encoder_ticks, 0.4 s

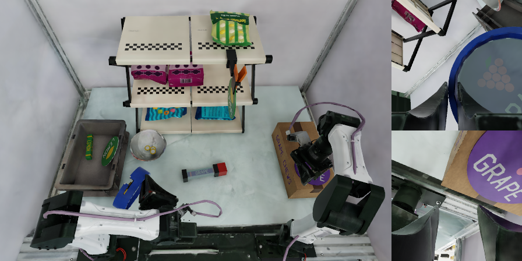R joints -20 88 78 -87 -6 -46, 196 -387 152, -7 14 -99, 43 -89 -15, 49. L joints -88 83 50 -78 -72 20, 173 159 203, 94 15 -29, -32 62 -72, 10. Camera -129 18 925, 56 -2 -83, -2 -100 1
1818,3052,2931,1063,1981,1520,49,1048,2990,2619,1160,1224,2273,10

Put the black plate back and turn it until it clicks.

1811,3073,2945,1062,1997,1510,50,1079,2962,2638,1201,1230,2091,0
